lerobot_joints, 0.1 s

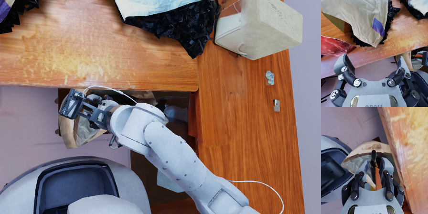R joints -74 -81 41 -89 -81 -16 74, 378 37 282, 29 26 -92, 89 -42 16, 31. L joints 100 -72 -109 -117 57 -23 -63, 452 342 495, 77 -22 -60, -28 -96 0, 126. Camera 308 202 1003, 9 -48 -87, -5 -87 48
{"right_j1.pos": -73.9, "right_j2.pos": -80.7, "right_j3.pos": 40.9, "right_j4.pos": -89.0, "right_j5.pos": -80.6, "right_j6.pos": -16.2, "right_j7.pos": 73.7, "right_grip.pos": 25, "left_j1.pos": 99.6, "left_j2.pos": -72.2, "left_j3.pos": -108.7, "left_j4.pos": -117.0, "left_j5.pos": 56.6, "left_j6.pos": -23.2, "left_j7.pos": -62.7, "left_grip.pos": 100}

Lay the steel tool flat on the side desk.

{"right_j1.pos": -73.5, "right_j2.pos": -81.3, "right_j3.pos": 40.5, "right_j4.pos": -86.0, "right_j5.pos": -81.4, "right_j6.pos": -16.4, "right_j7.pos": 71.0, "right_grip.pos": 25, "left_j1.pos": 99.6, "left_j2.pos": -72.2, "left_j3.pos": -108.7, "left_j4.pos": -117.0, "left_j5.pos": 56.6, "left_j6.pos": -23.2, "left_j7.pos": -62.7, "left_grip.pos": 100}
